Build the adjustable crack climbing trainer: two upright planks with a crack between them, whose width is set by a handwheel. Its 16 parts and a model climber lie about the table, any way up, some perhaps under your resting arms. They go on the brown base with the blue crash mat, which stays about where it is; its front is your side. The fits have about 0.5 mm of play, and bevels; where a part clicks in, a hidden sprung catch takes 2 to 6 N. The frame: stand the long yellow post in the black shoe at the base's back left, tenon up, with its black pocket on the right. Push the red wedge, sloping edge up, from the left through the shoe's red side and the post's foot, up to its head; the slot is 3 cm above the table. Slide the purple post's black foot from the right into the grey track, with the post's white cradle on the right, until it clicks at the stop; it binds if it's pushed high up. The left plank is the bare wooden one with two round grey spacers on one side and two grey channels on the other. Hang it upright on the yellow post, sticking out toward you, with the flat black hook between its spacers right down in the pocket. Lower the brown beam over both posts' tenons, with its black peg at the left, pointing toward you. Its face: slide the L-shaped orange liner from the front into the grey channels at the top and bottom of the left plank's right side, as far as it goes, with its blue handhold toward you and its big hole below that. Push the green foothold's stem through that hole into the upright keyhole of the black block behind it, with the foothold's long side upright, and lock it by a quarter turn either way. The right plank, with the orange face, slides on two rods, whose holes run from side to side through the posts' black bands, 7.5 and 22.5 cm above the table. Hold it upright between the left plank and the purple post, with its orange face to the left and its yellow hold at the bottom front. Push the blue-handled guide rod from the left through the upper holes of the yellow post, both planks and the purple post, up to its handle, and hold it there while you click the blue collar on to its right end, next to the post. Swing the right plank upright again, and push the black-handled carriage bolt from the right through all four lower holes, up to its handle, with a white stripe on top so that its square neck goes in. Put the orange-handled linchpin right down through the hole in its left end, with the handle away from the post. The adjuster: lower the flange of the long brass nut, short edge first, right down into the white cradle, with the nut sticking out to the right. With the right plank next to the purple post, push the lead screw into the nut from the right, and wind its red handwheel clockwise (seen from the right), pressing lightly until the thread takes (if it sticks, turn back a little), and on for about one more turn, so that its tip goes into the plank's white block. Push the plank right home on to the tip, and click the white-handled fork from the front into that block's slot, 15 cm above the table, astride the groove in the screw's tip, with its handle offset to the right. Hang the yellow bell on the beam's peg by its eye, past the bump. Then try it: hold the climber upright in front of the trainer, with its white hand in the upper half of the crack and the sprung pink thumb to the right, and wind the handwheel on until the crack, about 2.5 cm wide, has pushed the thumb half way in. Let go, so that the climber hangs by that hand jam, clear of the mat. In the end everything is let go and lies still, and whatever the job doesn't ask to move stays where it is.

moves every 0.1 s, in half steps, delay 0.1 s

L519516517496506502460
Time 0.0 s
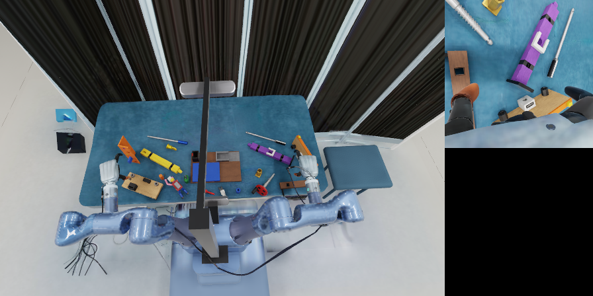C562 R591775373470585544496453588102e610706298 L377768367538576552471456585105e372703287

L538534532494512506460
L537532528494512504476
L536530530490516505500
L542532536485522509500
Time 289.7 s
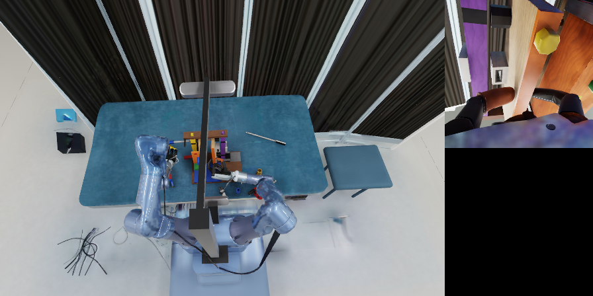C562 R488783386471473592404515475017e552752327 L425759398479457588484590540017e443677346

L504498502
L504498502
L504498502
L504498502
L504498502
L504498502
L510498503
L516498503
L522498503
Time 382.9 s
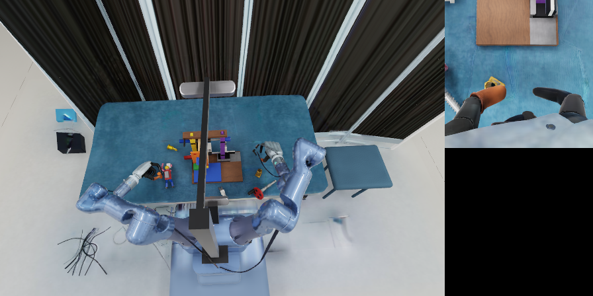C562 R550785389453588500497499600032e579688345 L413797369585551485509513599016e381706315

L507458482467482510490
L507460480467482512490
L511460481465482510490
L515460481467482510490
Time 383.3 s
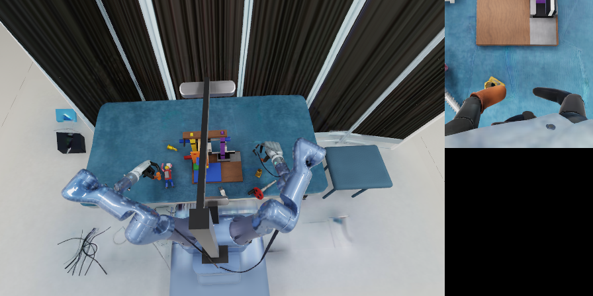C562 R550785389453588500497499600032e579688345 L415790366583554483495537593016e383684318

L517460477466482508490
L519460477466480506490
L521458479466482506490
L527458477466482502490
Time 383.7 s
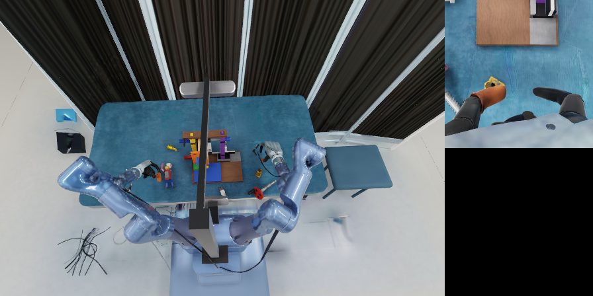C562 R550785389453588500497499600032e579688345 L419782362582554481481557580016e392666321

L533456480466482498490
L535458480466482496490
L537458482466482494490
L539458482466482490490
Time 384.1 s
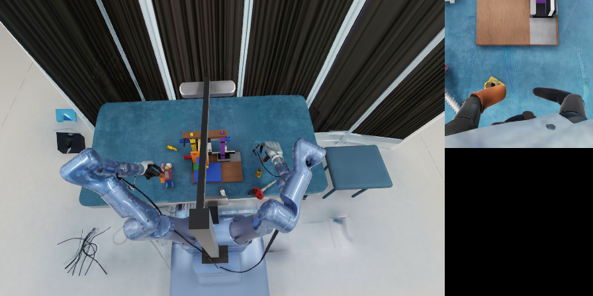C562 R550785389453588500497499600032e579688345 L426774358587546480473576560016e400656320

L543460486469484486490
L543462486471484484490
L543466488471484482490
L543470488471484480490
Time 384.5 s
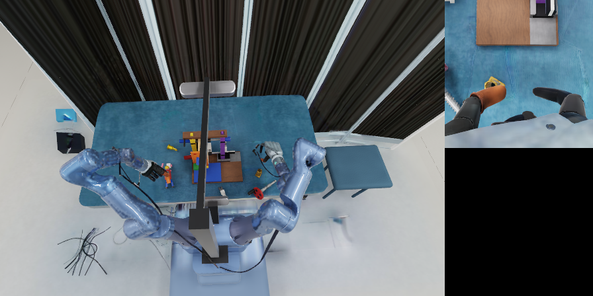C562 R550785389453588500497499600033e579688345 L435766355593532482477589539016e401653319

L545472490471482478490
L545474488471482478490
L543476490471482478490
L541478490471482478490
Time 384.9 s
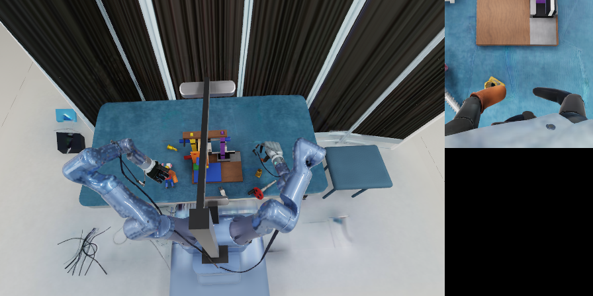C562 R550785389453588500497499600033e579688345 L444760353598514490487598518016e401656321

L539480490471480478490
L539482490471480480490
L539482488473480480490
L539480488473480480490
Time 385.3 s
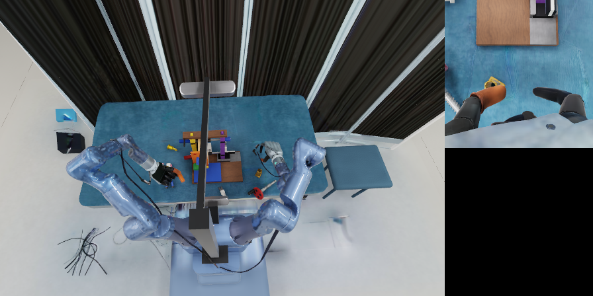C562 R550785389453588500497499600033e579688345 L452756352600499504501600498016e399660324

L537480488473478480490
L537480488473478480490
L537480486473478482490
L537478484473478482490
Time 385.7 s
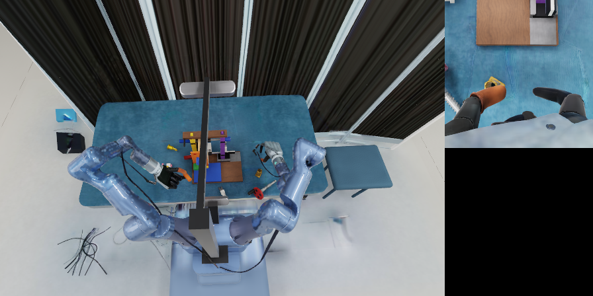C562 R550785389453588500497499600033e579688345 L459751350597489521515597481016e398663325

L541470480473478484490
L545464478471478486490
L529474486482490491490
L510490493
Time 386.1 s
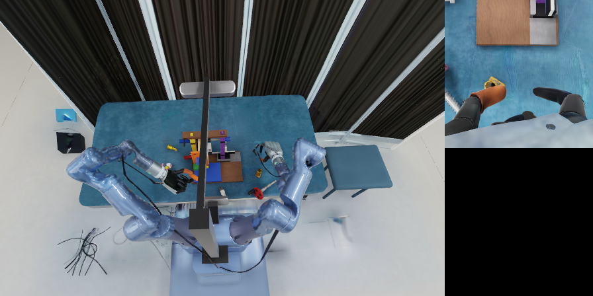C562 R550785389453588500497499600033e579688345 L467745347592485536528590467016e398663325

hold
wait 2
L495512512500498500490
L491522526
L482532543502492506490
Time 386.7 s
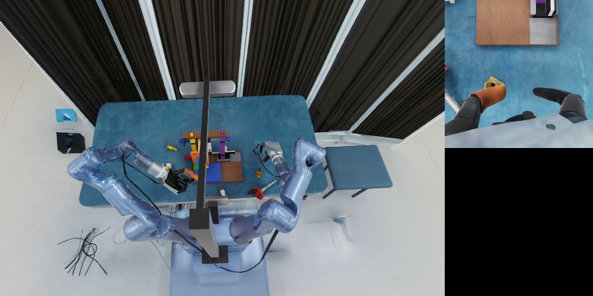C562 R550785389453588500497499600033e579688345 L466747349592485537528590467016e398664326

L475538549501488510490
L478532541501490510490
L474534539501488510490
L468538544501486512490
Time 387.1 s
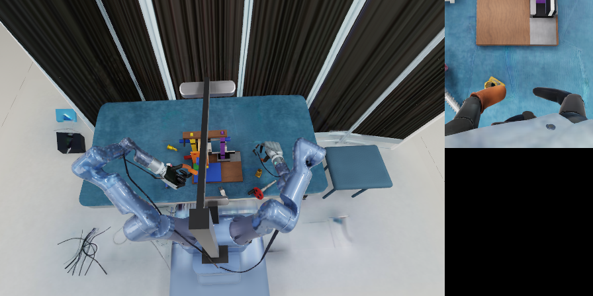C562 R550785389453588500497499600033e579688345 L462753358589490544524592470016e398667329

L463542550501482514490
L461542548501482514490
L459542548501482514490
L459542548501482514490
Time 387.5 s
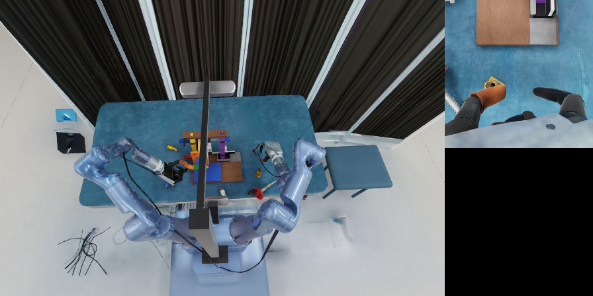C562 R550785389453588500497499600033e579688345 L454761368584499555519595474016e398670331

L461542548501482512490
L463542548501482512490
L463542550499482512490
L473542553499480512490
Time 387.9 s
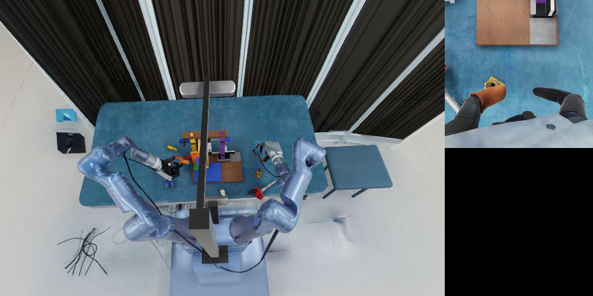C562 R550785389453588500497499600033e579688345 L446769378576505565513596476016e400674333

L481542557499480512490
L485540553497480512490
L495540556497478514490
L507538554497480514490
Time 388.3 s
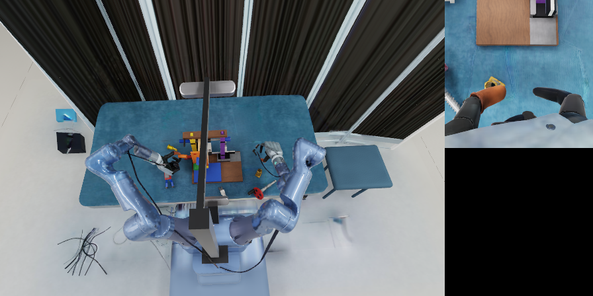C562 R550785389453588500497499600033e579688345 L443778390563513576509597476016e404678338

L513530547497484510490
L514526537497486510490
L515524527497488510490
L515520521500490508490
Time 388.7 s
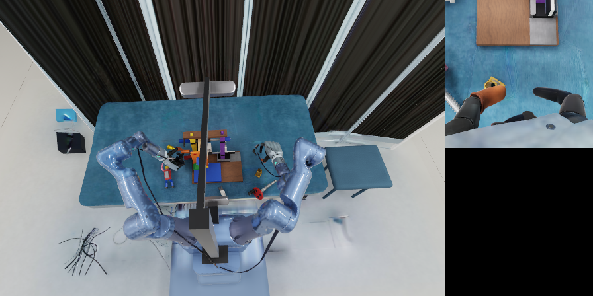C562 R550785389453588500497499600033e579688345 L446783398553519583505597475016e410680342

L511516517500492506490
L507512510500494504490
L506512508
L502514506500498504490
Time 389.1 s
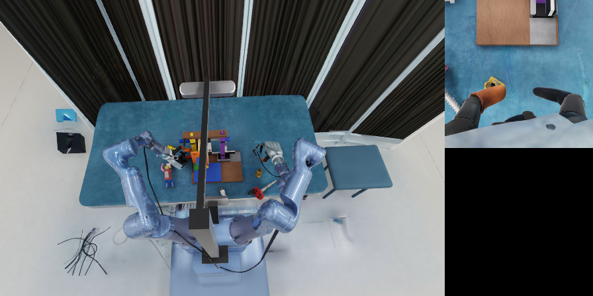C562 R550785389453588500497499600033e579688345 L448785400549520585503597475016e415681344

L502516504498496504490
L504514504
L504514504
L502510504
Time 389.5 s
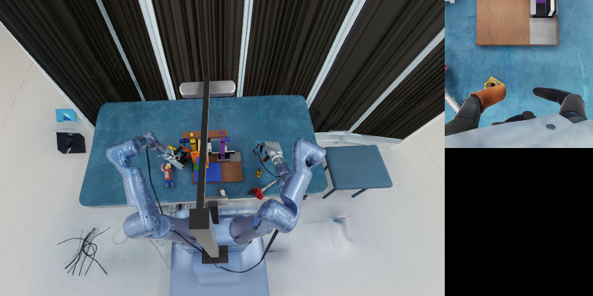C562 R550785389453588500497499600033e579688345 L448788401547522586502597474016e416682345

L502506500
hold
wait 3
L500506498500498500490
L498510498
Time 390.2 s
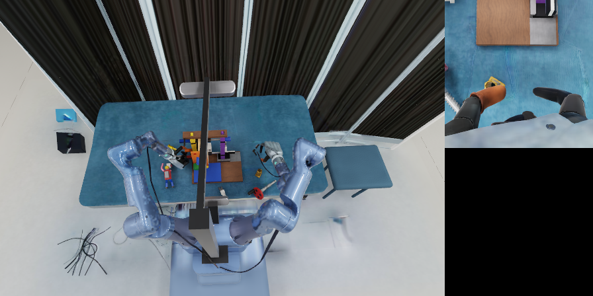C562 R550785389453588500497499600033e579688345 L448789402546522586501597475016e417683345

L498508498
L500506500
L500504502
hold
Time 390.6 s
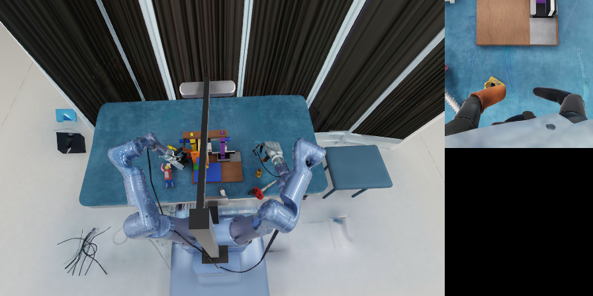C562 R550785389453588500497499600033e579688345 L448790401546522586502597474016e416684345

L500504502
L500504502
L500504500
hold
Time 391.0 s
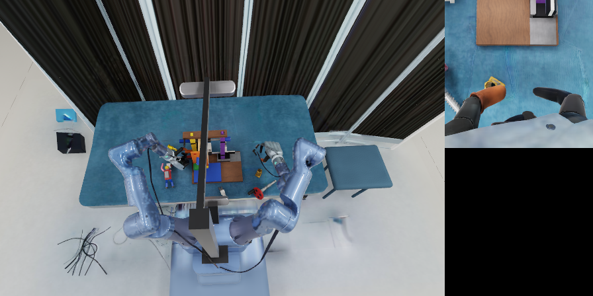C562 R550785389453588500497499600033e579688345 L448791401546522586502597474016e416685345

L500504500
L500500500
hold
L500498500
L498496498
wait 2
L498498504
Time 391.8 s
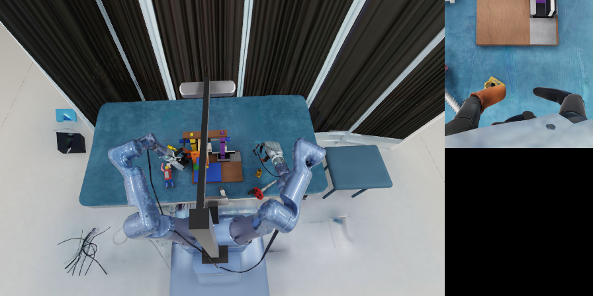C562 R550785389453588500497499600033e579688345 L448791401546522586502597474016e416685345

L498498504
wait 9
L500502500
L500504498
L500506498
L500508498
L500508498
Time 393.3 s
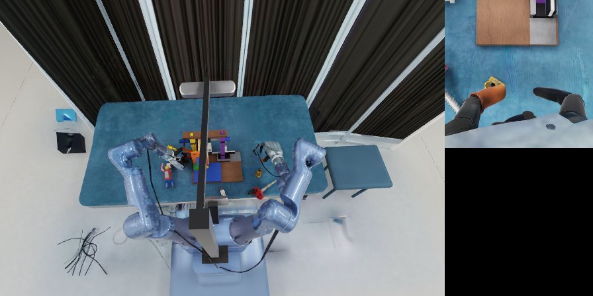C562 R550785389453588500497499600033e579688345 L448791401546522586502597475016e416685345

L500506498
L500506498
L500508498
L500508498
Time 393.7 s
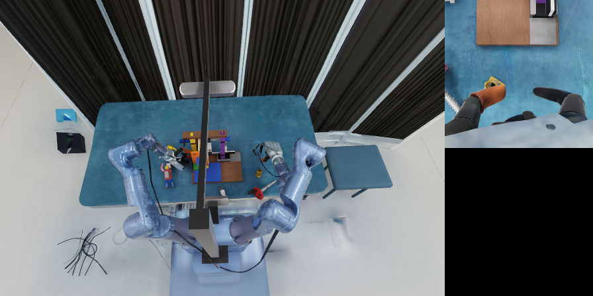C562 R550785389453588500497499600033e579688345 L448791401546522586502597475016e416685345

L500508498
L502508498
L502508496
L502506496
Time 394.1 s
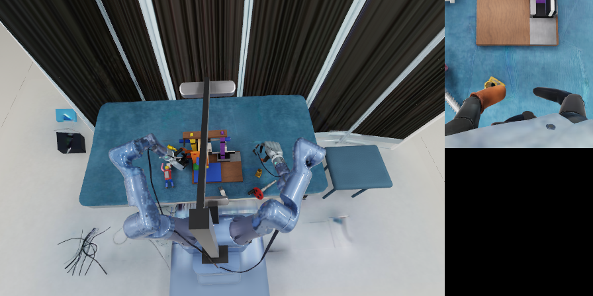C562 R550785389453588500497499600033e579688345 L447792402546522586501597475016e416686346

L502506496
L502508496
L502508496
L502508496
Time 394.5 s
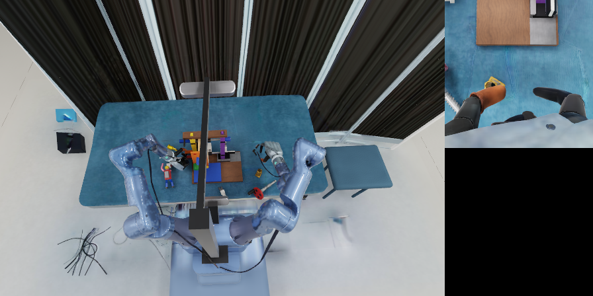C562 R550785389453588500497499600033e579688345 L447793401546522586501597475016e416687346

L502508496
L502508496
L502508496
L502508496
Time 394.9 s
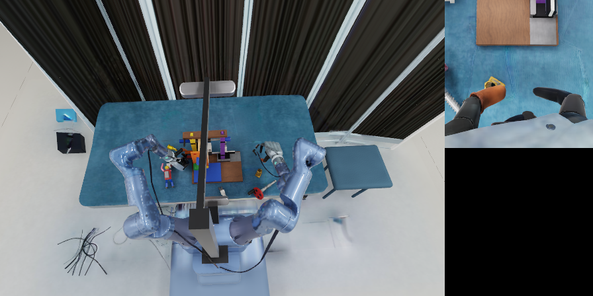C562 R550785389453588500497499600033e579688345 L447794401546522586501597475016e416688346

L502508496
L502508496
L502508496
L502508496
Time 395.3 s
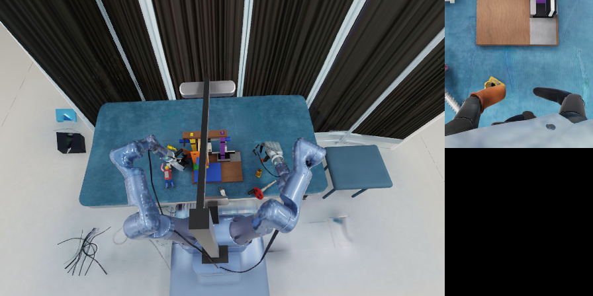C562 R550785389453588500497499600033e579688345 L447795401546522586501597475016e416688346

L502508496
L502508496
L502508496
L502508496
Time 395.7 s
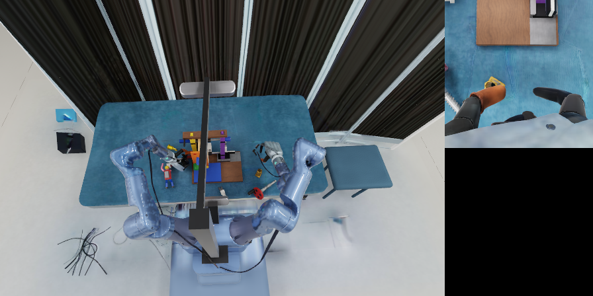C562 R550785389453588500497499600033e579688345 L447796401546522586502597475016e416689346

L502506496
L502504496
L502504496
L502504496
L502502498
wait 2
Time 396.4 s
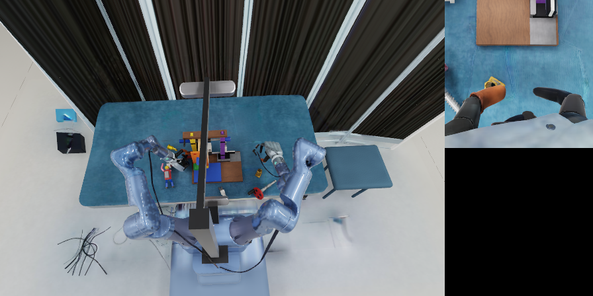C562 R550785389453588500497499600033e579688345 L447796401546522586501597475016e416690346

hold
L500500500
L498498502
L498498502500500500526
L498498502500500500526
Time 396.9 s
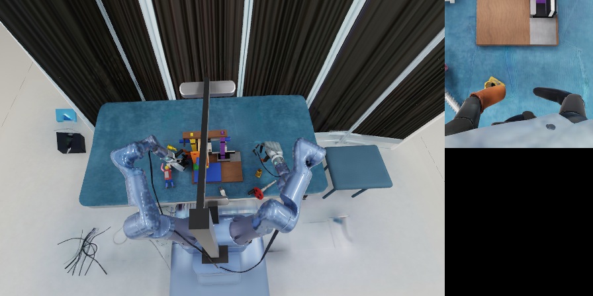C562 R550785389453588500497499600033e579688345 L447796401546522586502597475017e416690346

L498498502500500500517
L496498504502500502506
L496498506
L496498506
